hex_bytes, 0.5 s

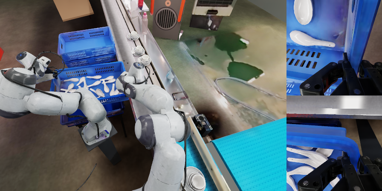R -127 918 670, -30 95 7, 26 15 -96, 16. L -734 901 831, 3 94 33, -95 13 -27, 16. Camera 1051, 0 81 59, 100 0 0

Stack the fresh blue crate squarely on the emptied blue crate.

64A80EA857F78017ECFFF870AB09817FC7F87EFFFE
